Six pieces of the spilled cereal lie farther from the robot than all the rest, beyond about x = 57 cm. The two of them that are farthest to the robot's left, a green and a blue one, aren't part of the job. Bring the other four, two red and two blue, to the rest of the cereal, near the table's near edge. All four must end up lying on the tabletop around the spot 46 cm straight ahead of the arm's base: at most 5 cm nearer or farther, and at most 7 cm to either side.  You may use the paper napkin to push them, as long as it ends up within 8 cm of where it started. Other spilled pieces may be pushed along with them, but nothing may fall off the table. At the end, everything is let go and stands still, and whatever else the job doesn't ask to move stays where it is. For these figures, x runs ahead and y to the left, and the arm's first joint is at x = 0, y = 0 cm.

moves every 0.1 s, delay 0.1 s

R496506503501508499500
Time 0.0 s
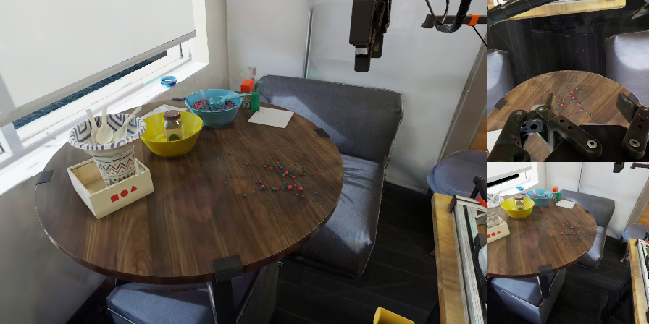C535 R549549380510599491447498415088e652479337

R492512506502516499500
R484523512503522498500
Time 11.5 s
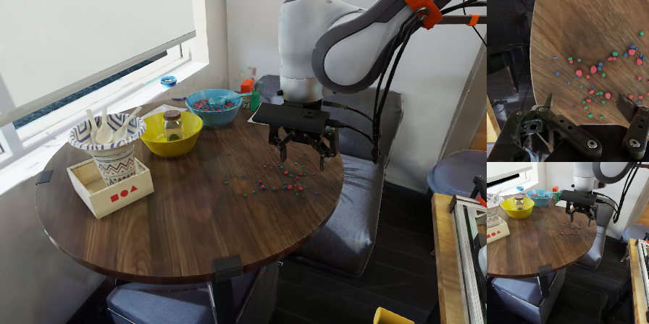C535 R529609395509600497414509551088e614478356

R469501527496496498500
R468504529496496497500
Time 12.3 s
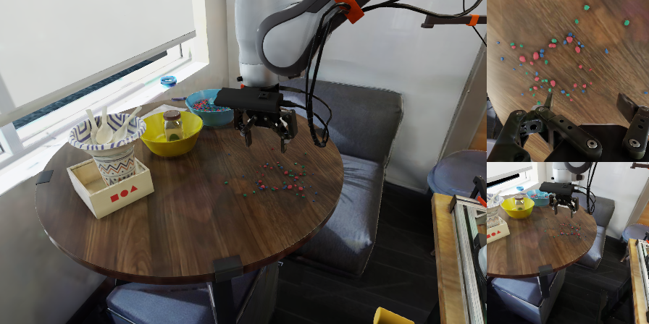C535 R509609411509600496412510547088e598486367

R472506525497495498500
R475506522497495498500
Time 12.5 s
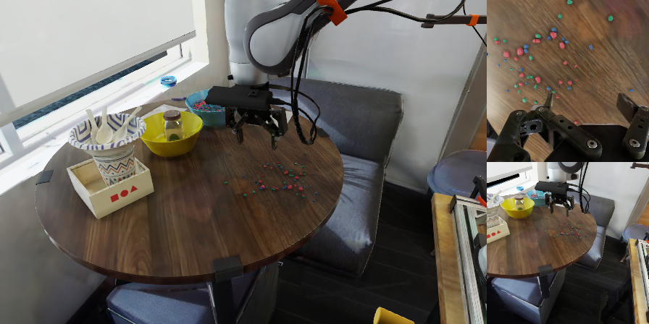C535 R504610415509600497412510546088e594489369

R479506519497496498500
R484504515498496498500
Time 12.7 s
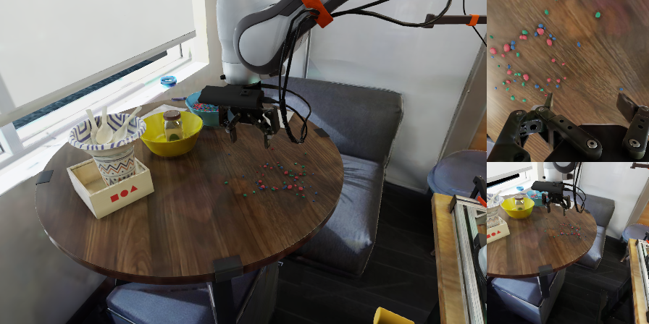C535 R500611418509600496411510545088e590491372

R489504511498496498500
R492504508498497498500
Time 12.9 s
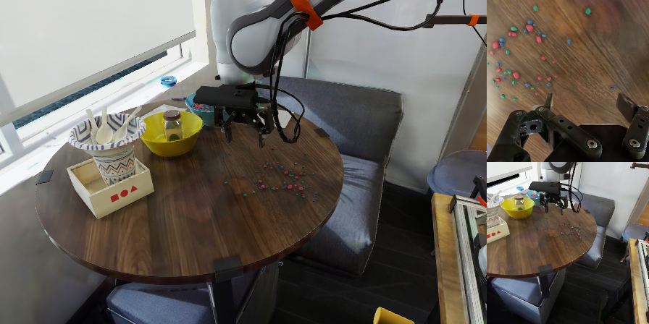C535 R498612420509600497411510544088e588493373

R494505506498497498500
R494505505498497498500
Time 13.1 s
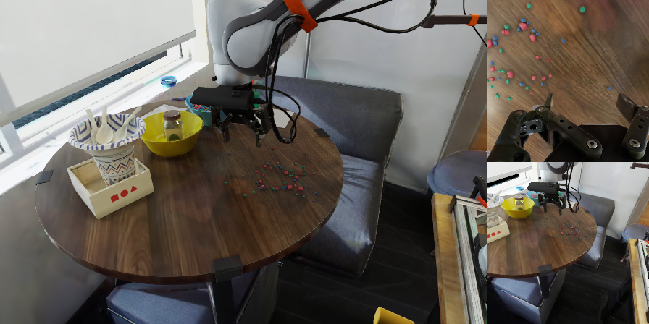C535 R496613421509599497411510544088e587495374

R494506505497497498500
R494506504497498498500
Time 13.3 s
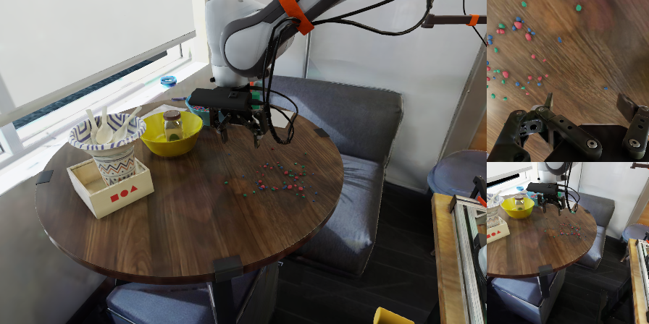C535 R495614422510599497411510544088e585496375

R494505504497498498500
R496503503498498498500
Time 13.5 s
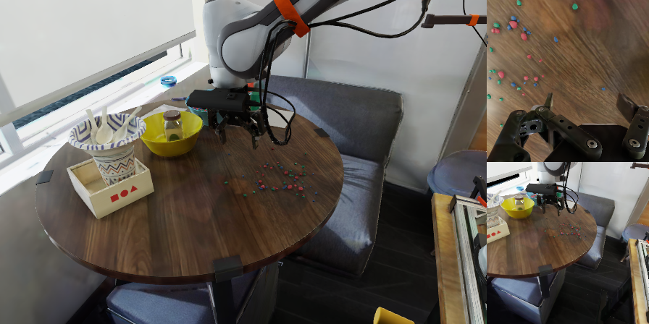C535 R494615423510599497411510544088e584497375

R499502501498498499500
R501502500498498499500
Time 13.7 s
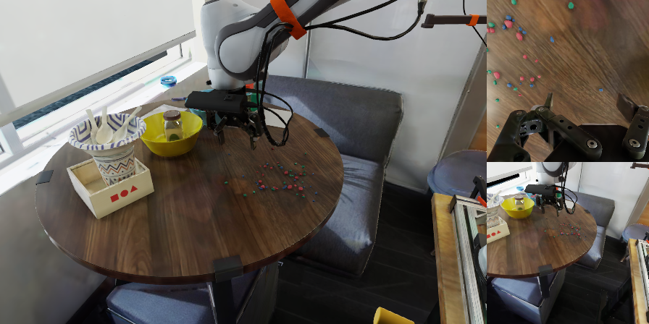C535 R493616423510599496411511544088e583498376

R502502500498498499500
R500500500500500500500
